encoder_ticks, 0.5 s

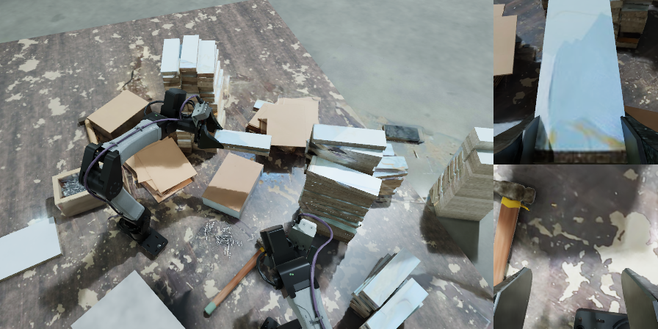R joints 56 52 58 -67 28 40, 153 -192 201, 63 8 -77, 14 -99 1, 69. L joints 8 81 63 -13 70 32, 361 208 268, 42 -89 -17, -91 -42 -3, 51. Camera -178 -267 1103, 48 33 -81, 58 -82 1
2680,2638,2708,1282,2368,2501,69,2143,2973,2769,1896,2849,2409,51

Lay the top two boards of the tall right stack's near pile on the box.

2680,2638,2708,1282,2368,2501,70,2193,3115,2593,2171,2909,2488,10
